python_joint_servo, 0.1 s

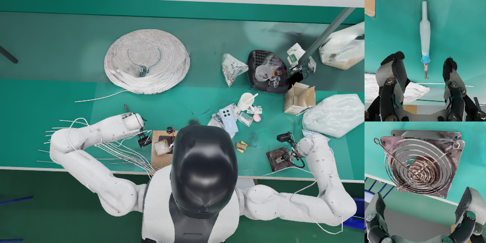R joints 4 4 -23 -87 -4 -25 69, 231 -552 70, -13 12 -98, 32 -93 -16, 119. L joints -11 -34 39 -109 110 -53 -5, 376 313 73, 18 11 -98, -51 86 0, 57. Camera 20 40 1330, 31 0 -95, 4 -100 1
right.servo_j([0.076, 0.076, -0.409, -1.523, -0.071, -0.443, 1.198])
right.gripper.move(0.119)
left.servo_j([-0.198, -0.585, 0.677, -1.898, 1.925, -0.925, -0.092])
left.gripper.move(0.057)

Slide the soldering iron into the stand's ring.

right.gripper.move(0.120)
left.servo_j([-0.158, -0.615, 0.687, -1.848, 1.932, -0.882, -0.098])
left.gripper.move(0.056)
